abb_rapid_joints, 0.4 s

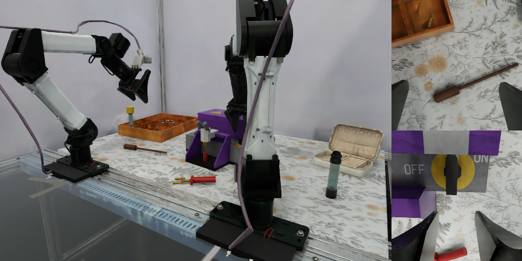R joints 32 93 75 -53 13 37, 296 -135 134, 41 0 -91, -11 -99 -4, 38. L joints 2 55 54 -43 15 11, 266 287 209, 72 -20 -66, -25 -97 2, 92. Camera -482 -471 350, 81 53 -26, 55 -84 -1
T_ROB_R: MoveAbsJ [32.2,92.8,75.0,-52.8,12.6,36.9], vmax, fine, tool0;
T_ROB_R: g_MoveTo 37.7;
T_ROB_L: MoveAbsJ [1.9,55.2,54.2,-42.6,14.7,10.7], vmax, fine, tool0;
T_ROB_L: g_MoveTo 92.2;

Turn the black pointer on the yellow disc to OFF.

T_ROB_R: MoveAbsJ [33.4,96.0,77.4,-53.5,15.7,38.4], vmax, fine, tool0;
T_ROB_R: g_MoveTo 36.9;
T_ROB_L: MoveAbsJ [2.2,54.7,55.4,-43.0,14.6,11.3], vmax, fine, tool0;
